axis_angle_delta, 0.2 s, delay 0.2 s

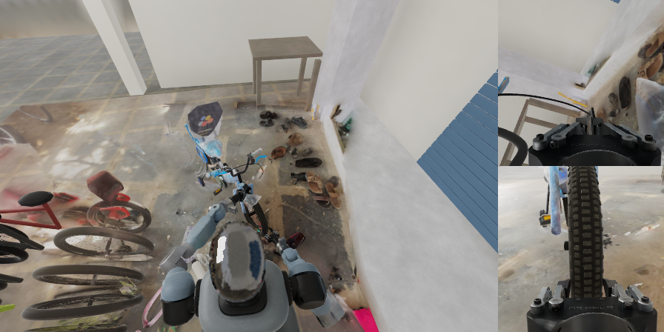R 486 -170 273, 82 36 -44, 39 -92 -4, 46. L 679 -75 540, 67 -72 -18, -35 -10 -93, 8. Camera -130 -27 1670, 67 -4 -74, -9 -100 -3

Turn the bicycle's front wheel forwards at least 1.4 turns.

right position: -0.5 0.3 -5.7; rotation: -0.27 0.96 0.11 2.4; gripper: 4.4
left position: 0.3 -0.9 2.5; rotation: -0.75 -0.64 -0.15 3.1; gripper: 0.0
